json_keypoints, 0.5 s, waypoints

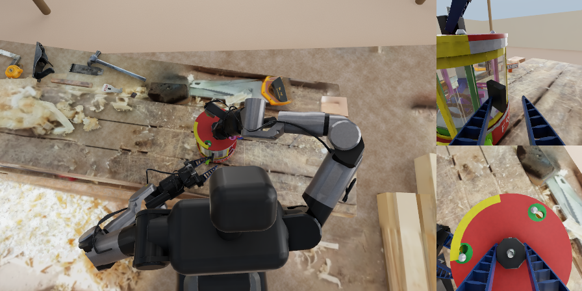R 397 13 217, 27 41 -87, 84 -55 0, 37. L 278 38 115, 51 -86 -1, -86 -51 0, 41. Camera -14 33 1271, 30 -2 -95, -5 -100 1
{"right": {"points": [363.7, -36.5, 321.1, 372.7, 28.8, 216.9, 420.3, -2.5, 217.0]}, "left": {"points": [216.9, 140.8, 115.7, 251.9, 22.0, 114.6, 304.5, 53.3, 114.9]}}

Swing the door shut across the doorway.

{"right": {"points": [363.7, -36.7, 321.0, 388.1, 18.7, 216.9, 404.9, 7.7, 216.9]}, "left": {"points": [211.7, 119.5, 116.3, 249.9, 1.9, 116.1, 300.7, 33.6, 116.3]}}
